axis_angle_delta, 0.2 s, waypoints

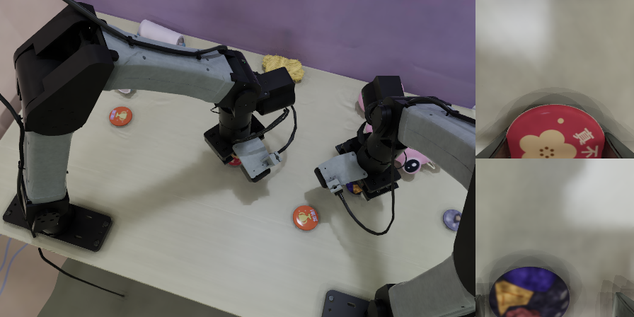R 260 -220 20, 3 1 -100, 75 66 3, 72. L 239 32 15, 1 0 -100, -82 57 -1, 50. Camera -101 -67 711, 42 11 -90, 30 -95 2

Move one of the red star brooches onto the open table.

right position: -0.7 -0.6 -0.7; rotation: -0.35 0.87 -0.35 1.6; gripper: 7.1
left position: 0.0 0.0 0.0; rotation: -0.76 -0.65 -0.08 0.5; gripper: 4.5
